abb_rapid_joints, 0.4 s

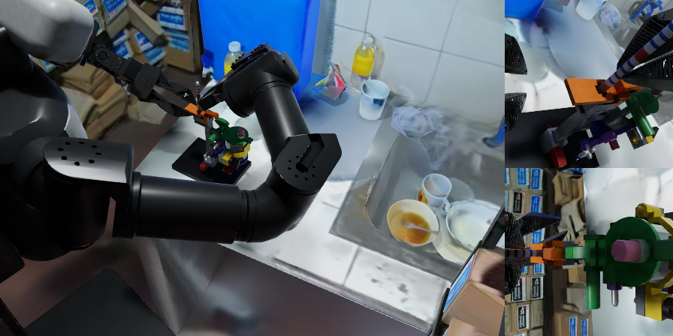R joints -76 -38 74 -102 141 -37 -56, 431 38 222, -17 69 -70, -97 -23 0, 7. L joints -57 73 -83 -126 23 19 -9, 454 110 138, 51 -63 -58, -82 -16 -55, 17. Camera -143 -708 1068, 46 46 -76, 71 -70 0
T_ROB_R: MoveAbsJ [-75.9,-38.5,74.0,-102.1,140.7,-36.7,-56.3], vmax, fine, tool0;
T_ROB_R: g_MoveTo 7.5;
T_ROB_L: MoveAbsJ [-57.4,72.7,-83.2,-125.8,23.2,18.7,-8.6], vmax, fine, tool0;
T_ROB_L: g_MoveTo 17.3;

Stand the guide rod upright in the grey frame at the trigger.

T_ROB_R: MoveAbsJ [-75.7,-38.3,74.3,-102.3,141.2,-36.8,-55.8], vmax, fine, tool0;
T_ROB_R: g_MoveTo 0.0;
T_ROB_L: g_MoveTo 17.4;
